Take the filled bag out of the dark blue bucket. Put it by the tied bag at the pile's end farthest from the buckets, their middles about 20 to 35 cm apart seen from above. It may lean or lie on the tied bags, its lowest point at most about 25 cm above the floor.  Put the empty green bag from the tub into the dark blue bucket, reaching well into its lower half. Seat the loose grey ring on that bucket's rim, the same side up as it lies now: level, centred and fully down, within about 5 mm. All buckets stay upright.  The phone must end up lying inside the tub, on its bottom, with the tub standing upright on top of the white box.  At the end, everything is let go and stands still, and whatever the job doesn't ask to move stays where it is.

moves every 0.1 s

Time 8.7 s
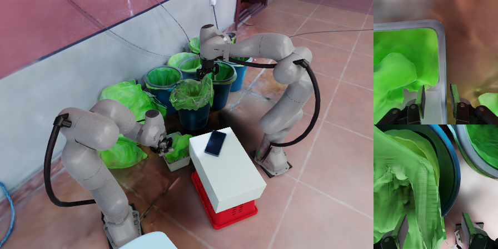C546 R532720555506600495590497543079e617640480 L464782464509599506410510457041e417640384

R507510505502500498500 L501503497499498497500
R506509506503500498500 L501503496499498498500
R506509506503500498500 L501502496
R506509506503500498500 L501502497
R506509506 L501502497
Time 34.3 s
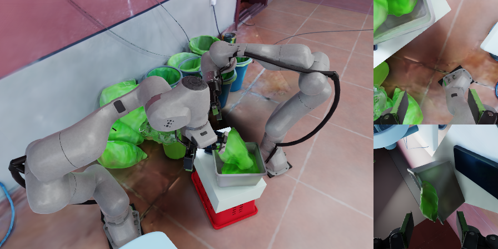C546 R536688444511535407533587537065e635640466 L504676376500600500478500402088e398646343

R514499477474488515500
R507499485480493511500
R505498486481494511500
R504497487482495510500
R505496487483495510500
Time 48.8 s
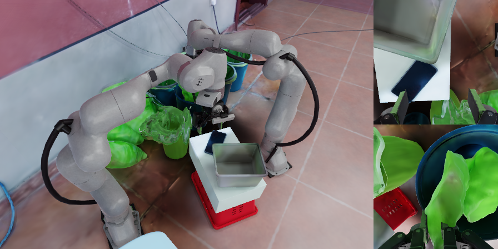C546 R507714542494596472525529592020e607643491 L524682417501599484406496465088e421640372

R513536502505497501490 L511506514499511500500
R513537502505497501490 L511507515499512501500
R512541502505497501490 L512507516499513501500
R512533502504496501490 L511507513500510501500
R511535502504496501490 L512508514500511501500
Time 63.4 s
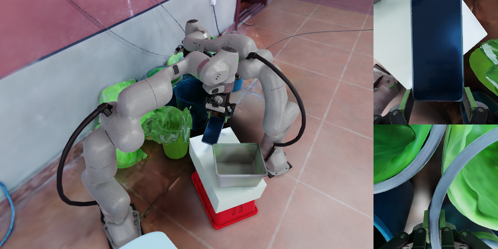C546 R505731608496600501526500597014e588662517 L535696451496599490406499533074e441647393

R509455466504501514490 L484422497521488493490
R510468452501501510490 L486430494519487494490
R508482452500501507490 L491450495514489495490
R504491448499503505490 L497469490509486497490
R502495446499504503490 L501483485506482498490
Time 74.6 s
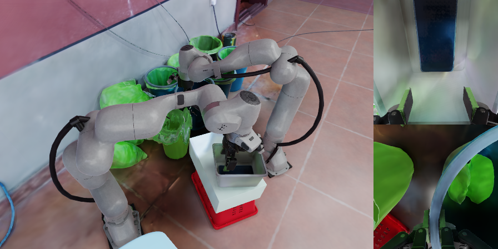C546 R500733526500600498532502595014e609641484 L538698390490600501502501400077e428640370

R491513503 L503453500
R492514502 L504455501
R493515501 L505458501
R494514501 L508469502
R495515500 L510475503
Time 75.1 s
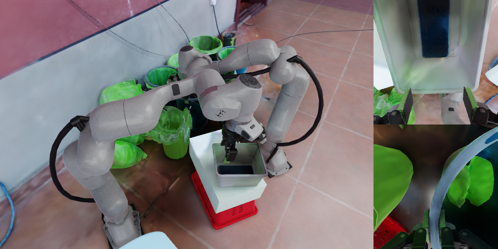C546 R499734526499600499532502595014e608642484 L536683389492600501502501400077e429641370

R496515500 L510480504
R496516500 L510481505
R496516500 L510482506
R497516500 L509484507
R497515500 L509486507
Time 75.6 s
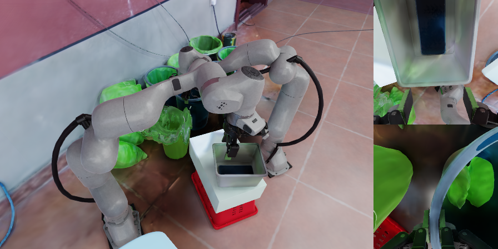C546 R499735526499600499532501595014e608642484 L537677388492600499500499400077e431641372

R497515500 L508487507502498502500
R497515500 L508488508502498502500
R497516500 L508488508502498502500
R497514500 L508490508502497502500
R498511500 L508494508502497502500
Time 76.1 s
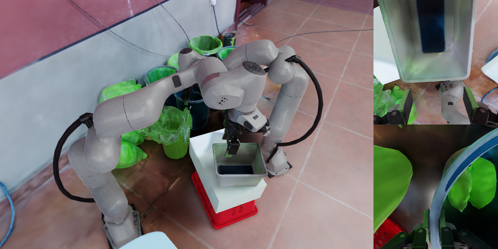C546 R498738526500600498532502595015e607642485 L537673389491600499499499400077e433641373

R498506500 L509497507501497502500
R498503500 L508498507501497502500
R498502500 L508499507502497502500
R498502500 L507499507502497502500
R498502500 L508498505501497501500
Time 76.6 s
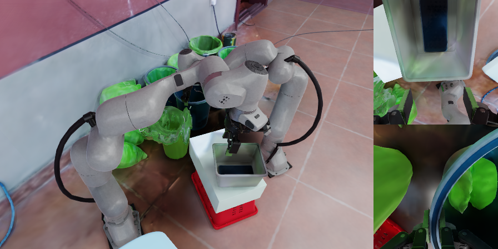C546 R498739526500600498532502595014e606642485 L538673390490599500501500400077e435642375

R498501500 L507498502
L505497501
L502497500
L500498499
L498499499
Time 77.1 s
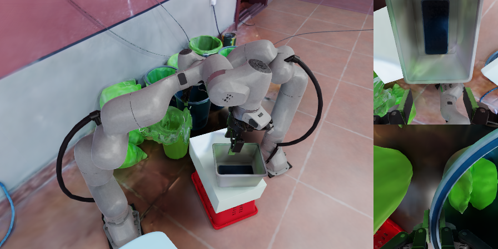C546 R498739526500600498532502595014e606642485 L540672390490599499502500400077e438643377

L498500500
L497500500
L497500501
L497500501
L497500501
L497500501
L497500501
L497500500
L498501500
L498501499
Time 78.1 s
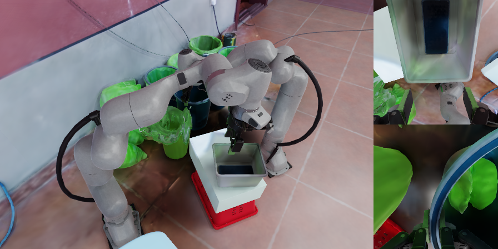C546 R498739526500600498532502595014e606642485 L539672390490599500503500400077e438643376

L498502500
L499502500
hold
hold
hold
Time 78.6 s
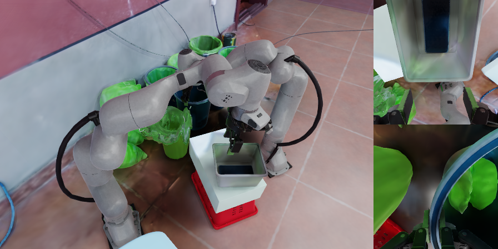C546 R498739526500600498532502595014e606642485 L539672390489599500503500400077e437643376

hold
hold
R499501501500500500519
R499501501500500500519
R499501501500500500519
R499500501500500500512
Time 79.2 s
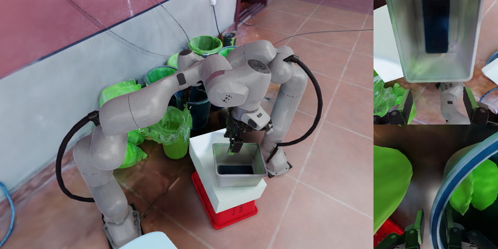C546 R498740526501600497532502595033e606642485 L539672390490599500503500400077e437643376

R499496501
R499493501
R500491500
R501493500
R502495499
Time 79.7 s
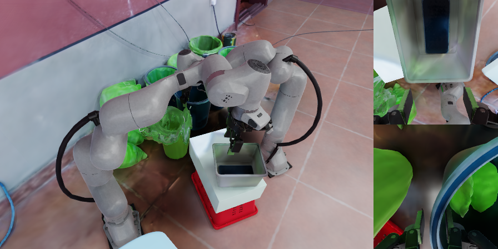C546 R497740527500600498532502595034e605643486 L539672391490599500502500400077e437643376

R504497499
R504497499
R504487499
R505478499
R506461500
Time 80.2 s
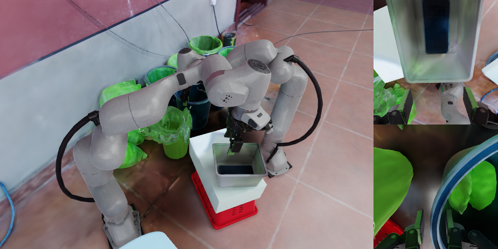C546 R497736527500600498532502595034e607642485 L539672391490599500502500400077e437643376

R506449502
R509440507
R512437511
R514438514
R515439516
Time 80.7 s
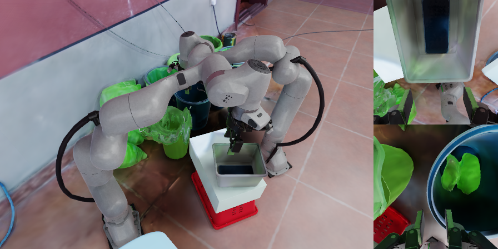C546 R501713529500600499534501594034e611641483 L539672390490599500502500400077e437643376

R510459513
R505479508
R501496504498498499500
R499504501498497499500
R499505501498497499500
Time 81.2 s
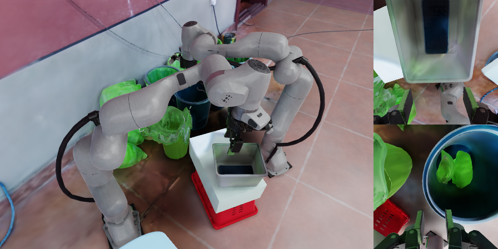C546 R504704531499600500534500594034e613641482 L539672390490599500502500400077e437643376

R498505502498497499500
R498505502
R497504501
R497502500
R496500499
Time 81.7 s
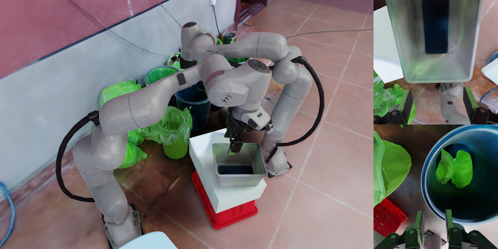C546 R504706532501600499532501595034e612641483 L539672390490599500502500400077e437643376

R497498498
R498498498
R499498497
R499499497
R499500498
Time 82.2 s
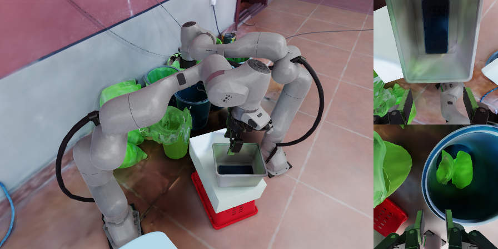C546 R503706532501600498531501595034e611641483 L539672390490599500502500400077e437643376

hold
hold
hold
hold
hold
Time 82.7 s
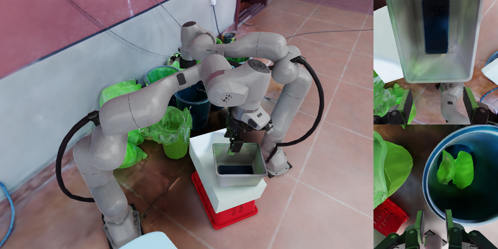C546 R503706532500600498532502595034e611641483 L539672390490599500502500400077e437643376

hold
hold
hold
hold
hold
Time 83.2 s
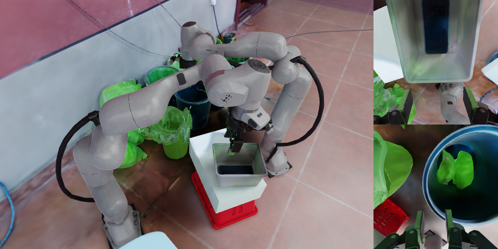C546 R503706532500600498532502595034e611641483 L539672390490599500502500400077e437643376

hold
hold
hold
hold
hold
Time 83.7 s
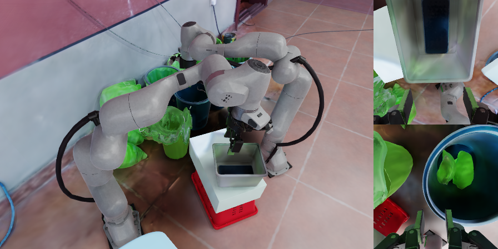C546 R503706532500600498532502595034e611641483 L539672390490599500502500400077e437643376

done
